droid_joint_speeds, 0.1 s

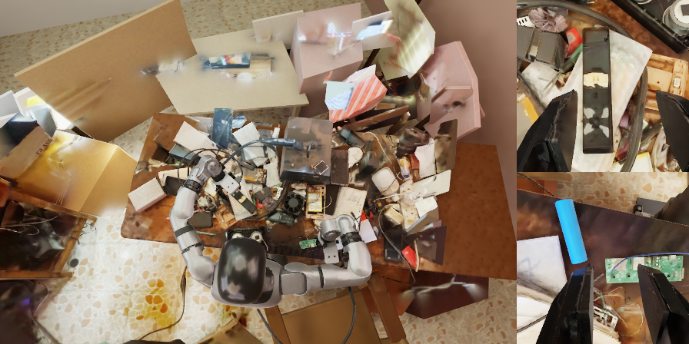R joints -30 -90 36 -5 -23 -85 67, 112 -281 70, -28 -11 -95, -17 98 -6, 31. L joints -95 48 -95 43 -48 -27 -92, 287 84 121, -39 -46 -80, -77 64 1, 58. Camera 63 -17 1096, 31 1 -95, 6 -100 1

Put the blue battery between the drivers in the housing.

[-0.02, -0.03, -0.10, -0.08, -0.90, -0.10, -0.84, 0.59, 0.00, 0.00, 0.00, 0.00, 0.00, 0.00, 0.00, 0.28]
